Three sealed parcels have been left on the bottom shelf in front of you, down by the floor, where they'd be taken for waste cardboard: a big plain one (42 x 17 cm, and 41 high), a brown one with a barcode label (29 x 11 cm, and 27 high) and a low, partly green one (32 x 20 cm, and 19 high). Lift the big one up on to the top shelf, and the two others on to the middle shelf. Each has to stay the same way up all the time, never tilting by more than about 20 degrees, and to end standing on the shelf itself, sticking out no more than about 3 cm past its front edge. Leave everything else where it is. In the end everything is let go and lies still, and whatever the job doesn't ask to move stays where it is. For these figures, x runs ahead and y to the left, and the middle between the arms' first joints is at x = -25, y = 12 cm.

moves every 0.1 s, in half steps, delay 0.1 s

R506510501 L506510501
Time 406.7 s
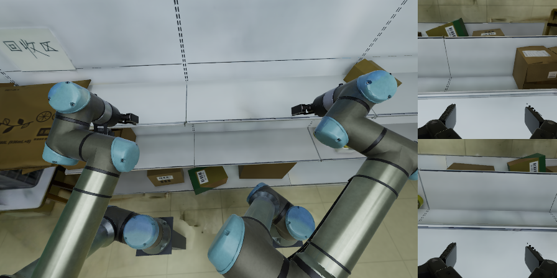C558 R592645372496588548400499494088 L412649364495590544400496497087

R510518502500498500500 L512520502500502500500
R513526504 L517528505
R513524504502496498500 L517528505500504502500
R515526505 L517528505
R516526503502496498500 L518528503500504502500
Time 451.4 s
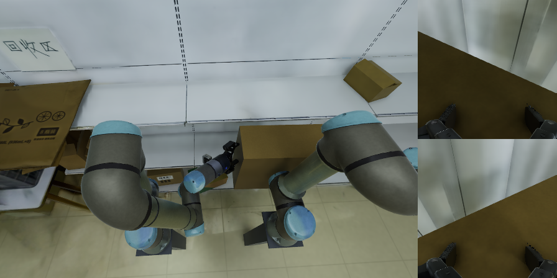C558 R637694362429540558502583445088 L534694357565540564498416554088

R494476499 L498474500
R496486499 L500484500
R496496499 L502494500
R496498499 L502496498
R496500499 L502496498
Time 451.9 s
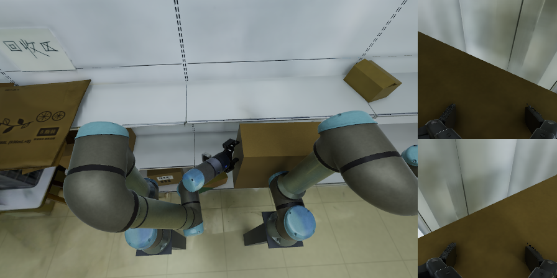C558 R636692362429540558502583445088 L533692357565540564498416555088

R496500499 L500496498
R496500499 L500496498
R496500499
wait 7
R494488499 L500488500
R494476499 L498476500
R492466499500498500500 L496464499
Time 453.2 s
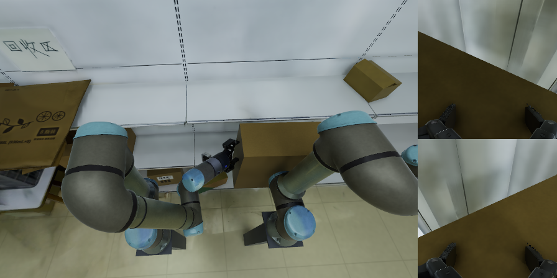C558 R636690361429540558502583445088 L533690357565540564498416554088

R494466499 L496462497
R492466499 L496464499
R494466499 L496464499
R494466499 L496464499
R494466501 L496464499
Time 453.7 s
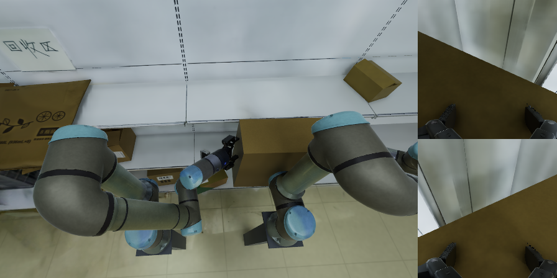C558 R635682361428540557502583445088 L532682357566540564498416554088

R492466501 L496466499
R492466501 L496466499500498500500
R492466499500498502500 L496464499
R494468499 L496462499
R492468499 L496464499
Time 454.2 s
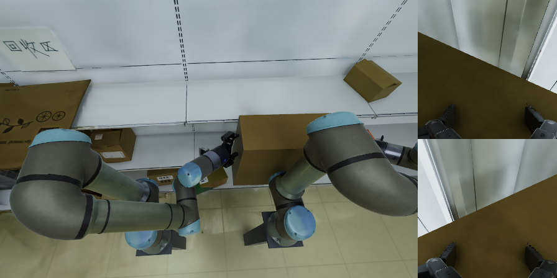C558 R633675361428539557502583445088 L531675357565540565497416554088

R492468499 L494464499
R492466499 L494464499
R492466499 L494464499
R492466499 L494464499
R492466499 L494466499
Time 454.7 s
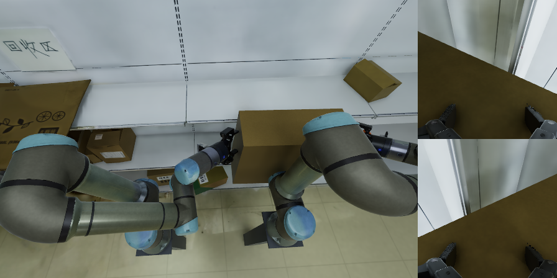C558 R632668361428539557502583445088 L529668357565540565497416554088

R492466499 L494464499
R492466499 L494466499
R490466500 L494464499
R490466500 L494466499
R492466499 L494464499
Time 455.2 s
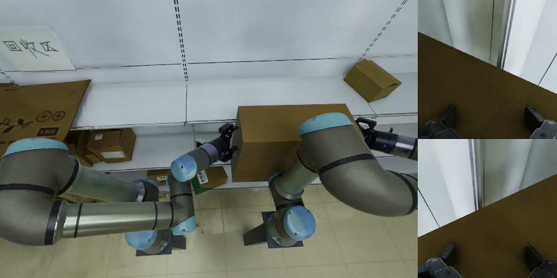C558 R630660361428539557502583445088 L528660357565540565497416554088

R492466499 L494464499
R492468499 L492464499
R490468498 L492466499
R490466498 L492466499
R490466498 L494466501
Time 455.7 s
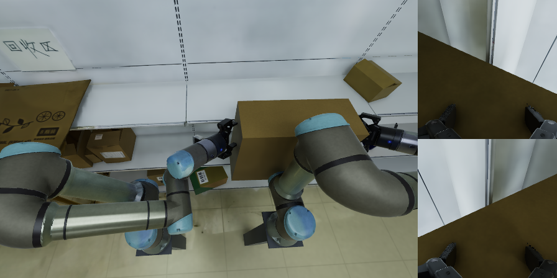C558 R629653361428539557502583445088 L526653356565540565497416554088

R490466498 L494464501
R490466498 L492464499
R490466498 L492464497
R490466498 L492466499
R492468499500498500500 L494466499500500500500
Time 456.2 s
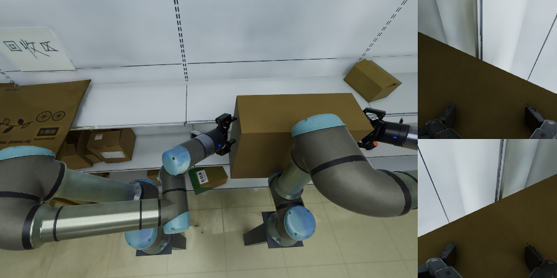C558 R627646361427539557502583445088 L524646356565540565497416554088

R490466498 L492466499
R490466498 L492464499
R490466498 L492466499
R492466499 L494466499
R490468498 L492466499
